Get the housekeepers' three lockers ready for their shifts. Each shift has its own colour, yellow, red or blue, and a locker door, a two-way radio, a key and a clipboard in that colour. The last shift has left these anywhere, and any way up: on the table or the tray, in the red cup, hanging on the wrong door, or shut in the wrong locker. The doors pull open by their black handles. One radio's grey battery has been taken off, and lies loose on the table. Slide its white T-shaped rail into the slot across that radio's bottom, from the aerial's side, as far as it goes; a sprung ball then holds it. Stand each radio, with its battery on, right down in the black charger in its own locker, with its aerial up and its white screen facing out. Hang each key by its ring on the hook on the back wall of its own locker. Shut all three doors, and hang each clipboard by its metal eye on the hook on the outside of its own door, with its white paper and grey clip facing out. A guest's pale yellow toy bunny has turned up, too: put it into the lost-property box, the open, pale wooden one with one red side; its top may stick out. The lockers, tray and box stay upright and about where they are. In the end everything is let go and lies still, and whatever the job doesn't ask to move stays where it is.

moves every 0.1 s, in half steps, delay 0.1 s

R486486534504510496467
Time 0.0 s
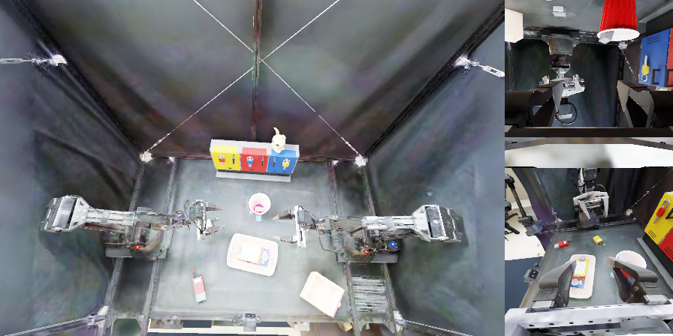C564 R519731295408538498501507600061 L476732304594531517481503598066

R470472566510520493467
R460448604516532490480
R458434626517538489500
R466424637516540487500
R475418643516542485500
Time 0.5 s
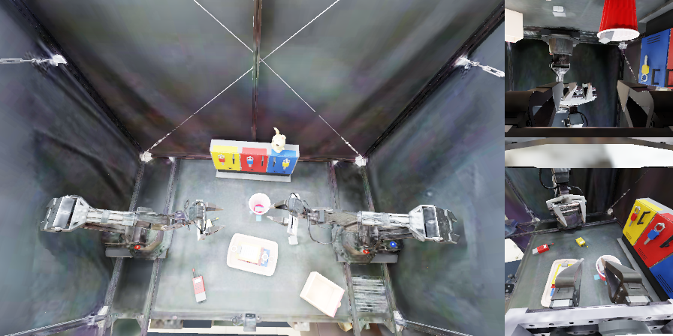C564 R512723318415547525525495597035 L476732304594531517481503598066

R490416644511542483500
R502412641509542483500
R519410639504544482500
R532410635503542480500
R550406628502542479500
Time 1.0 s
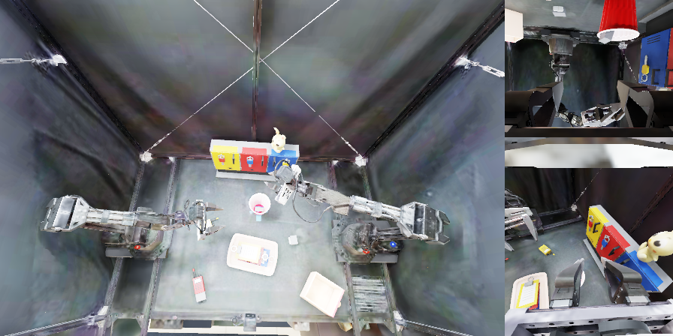C564 R515710346435558549550484585035 L476732304594531517481503598066

R563404623499542479500
R574406609494540480500
R583408598492538480500
R567432577492530486500
R549456561493522490500
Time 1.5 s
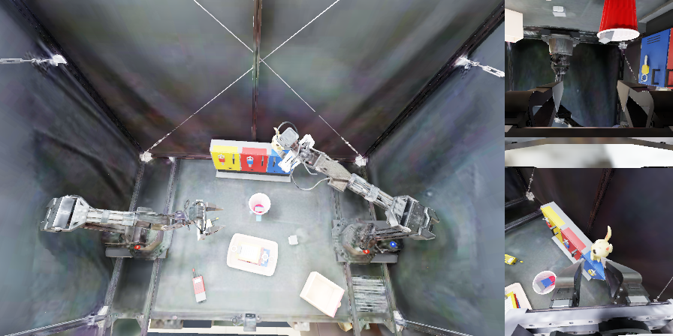C564 R530695370464571560569477569035 L476732304594531517481503598066

R525470534499510496500
R511474514
R504474504
R503474503504500504500
R501476501504500504500
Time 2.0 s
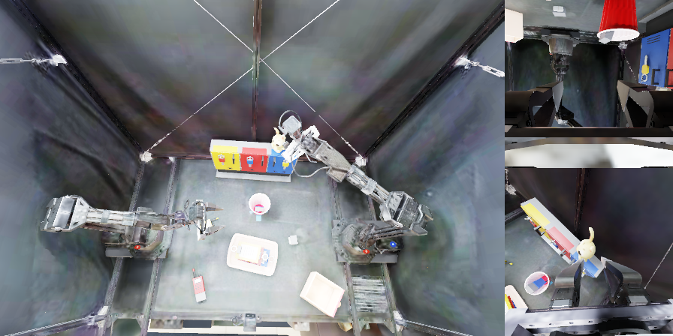C564 R533695374469574560571476566035 L476732304594531517481503598066

R503478503504502504500
R501482501
R503484500
R503488500
R503492500
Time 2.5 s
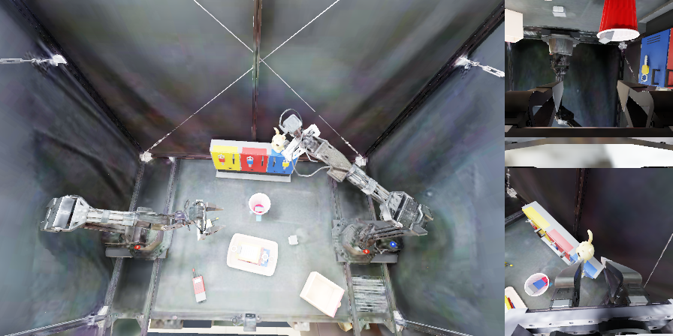C564 R533692375468572562571475566035 L476732304594531517481503598066

hold
hold
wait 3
R493512507
R490522515
R487532521500502500500
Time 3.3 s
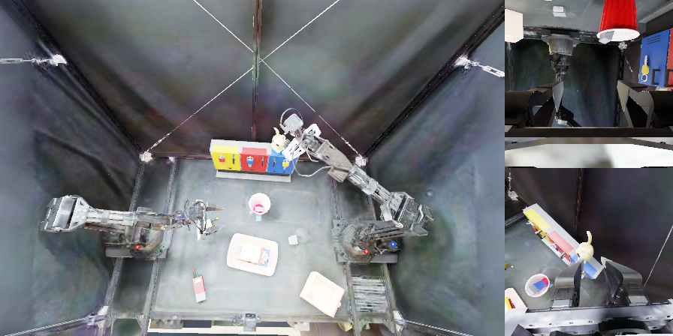C564 R533691375467571563572476565035 L476732304594531517481503598066

R491530514
R493534513
R493536510496502496500
R491536511496502496500
R491536511
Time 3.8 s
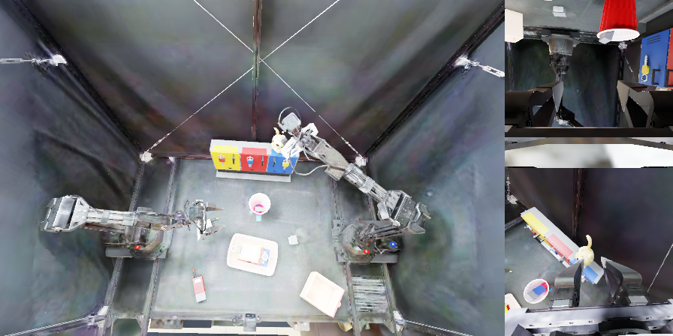C564 R531694378468571563573477564035 L476732304594531517481503598066

R493534513
R494532511
R496532513
R497528508
R499526504
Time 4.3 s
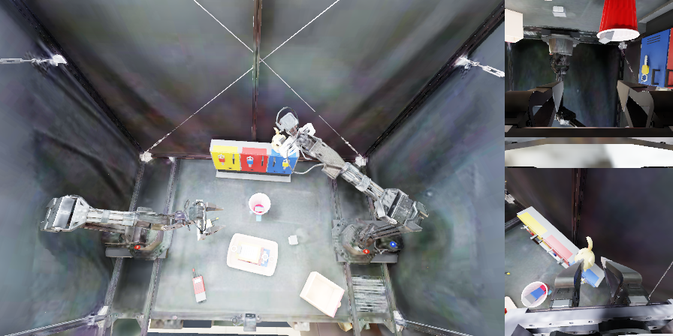C564 R530696380468570563574477563035 L476732304594531517481503598066

R497524500
R497520500
R500522500
R499522499
R500516500
R497512500
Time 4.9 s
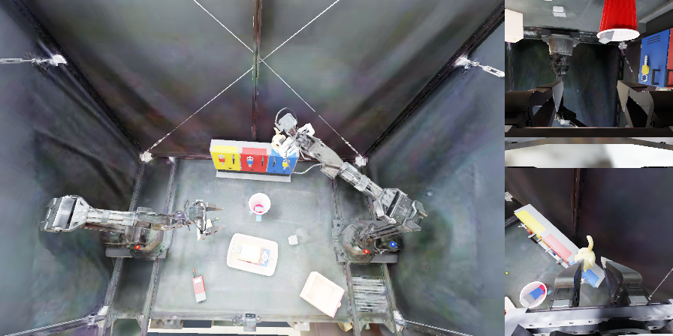C564 R530698380469572563573476564035 L476732304594531517481503598066

R500504500
hold
hold
hold
R500498500500500500466
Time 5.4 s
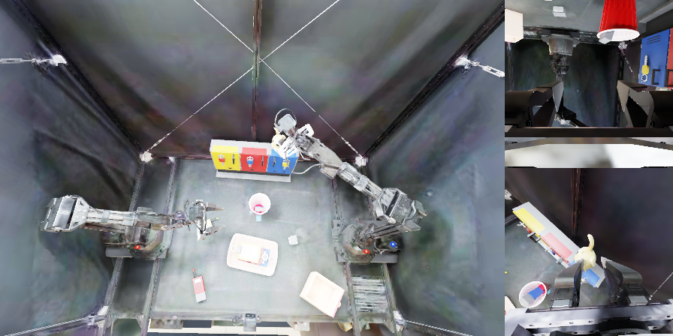C564 R530699380469572562573476564035 L476732304594531517481503598066

R500498500501500499466
R501498501501500499480
R499500499500500500492
R500500500500500500492
R499500499500500500492
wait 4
R500476500
R500454500
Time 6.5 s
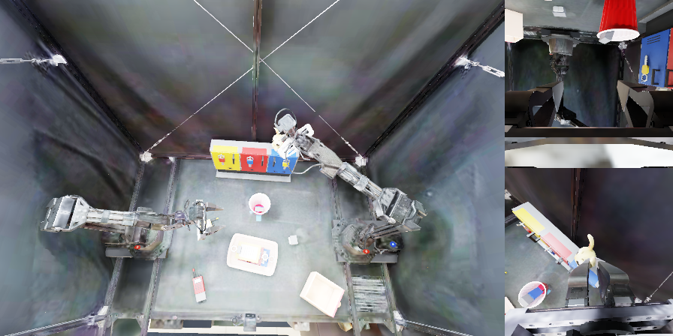C564 R530698380470572562573476564009 L476732304594531517481503598066

R492442489
R485442479499498501493
R465474447493494501493
R450500423490492501493
R439522395487490501493
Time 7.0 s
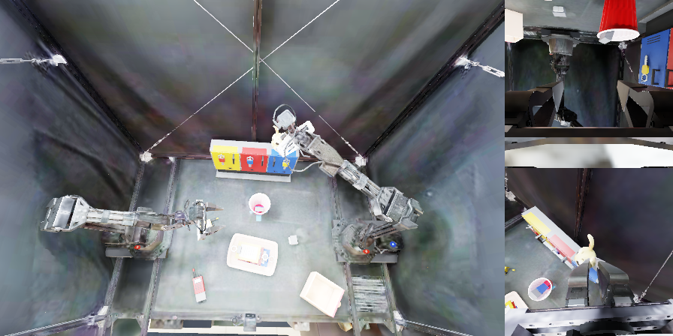C564 R526693374470575559573478565009 L476732304594531517481503598066

R436534381486490500493
R443548368483490497493
R450550361483490494493
R461550358484492493493
R470550356487492493493
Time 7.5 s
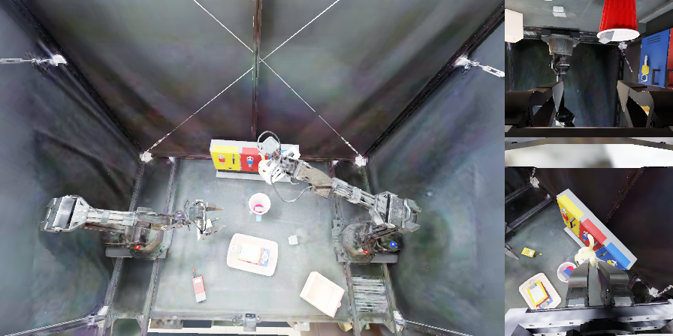C564 R512703342468582547568486572009 L476732304594531517481503598066

R481550356489492491493
R490548353490492490493
R501546353493492490493
R511544354493492490493
R524542356496492490493
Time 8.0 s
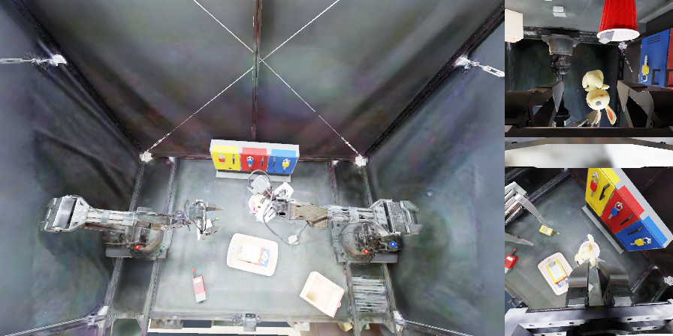C564 R511715309471587539563487576009 L476732304594531517481503598066

R534540357499492490493
R545536360500492492493
R553534360501492493493
R566534368504492493493
R573534372507494493493
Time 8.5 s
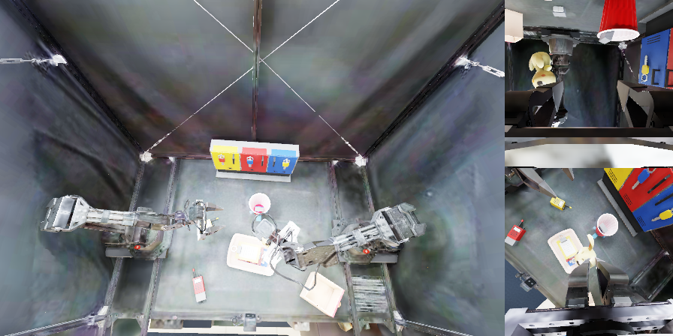C564 R521724278475589538559483579009 L476732304594531517481503598066

R587532380510494496493
R593532386511492497493
R604530395514490500493
R611526402514490503493
R621522415516490507493
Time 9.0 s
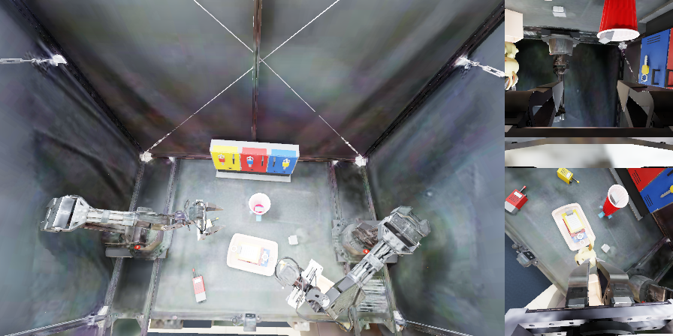C564 R542731252472585544555477580009 L476732304594531517481503598066

R628522425517488511493
R633516439520486517493
R635514451518486521493
R622508467515486524493
R605504481513486524493
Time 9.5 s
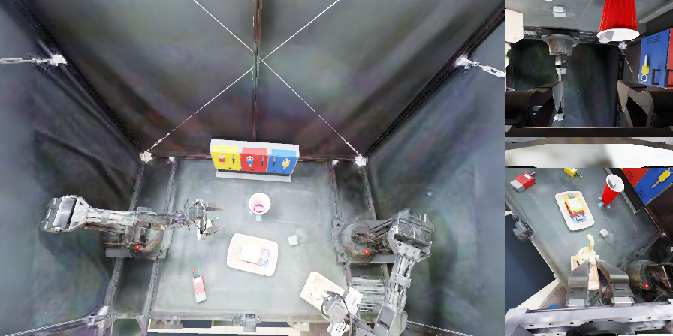C564 R568734238457576549551476582008 L476732304594531517481503598066

R561500496508490514493
R524498504506496506493
R501496510
R499498510
R499498510
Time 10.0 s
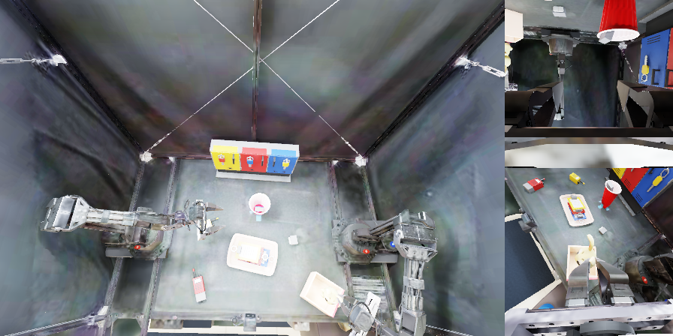C564 R575734237450572549549476584008 L476732304594531517481503598066

R499498510
R499498507
R499498504
hold
hold
